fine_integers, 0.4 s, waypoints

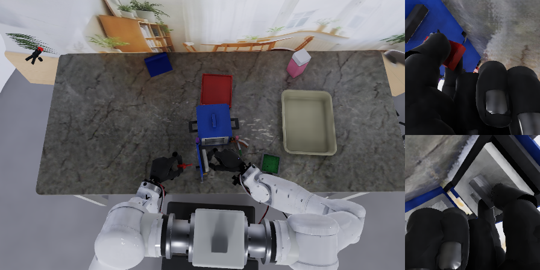R 302 26 78, -19 97 -18, -98 -19 1, 8, tips -1 -135 206, 3 -143 192, -25 -123 111, 3 -113 108, 6 -116 93. L 280 133 84, 20 -92 -35, 98 21 1, 7, tips 26 146 191, 31 156 179, -4 137 98, 19 125 96, 23 129 78. Camera -14 32 1277, 34 2 -94, 4 -100 0
30208,2613,7792,-14900,12438,12517,786,-135,-13539,20590,255,-14278,19150,-2487,-12304,11144,306,-11325,10757,570,-11646,9295,27968,13317,8400,12850,15742,-8815,691,2580,14606,19098,3088,15580,17904,-401,13690,9798,1919,12513,9636,2281,12890,7833

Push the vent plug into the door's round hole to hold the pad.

30113,2803,7864,-14873,12459,12526,0,-178,-13521,20617,244,-14313,19179,-2488,-12305,11144,304,-11326,10755,572,-11644,9298,30056,12728,7164,12879,15719,-8833,0,2560,14607,19105,3084,15599,17920,-416,13703,9789,1915,12515,9632,2286,12886,7838
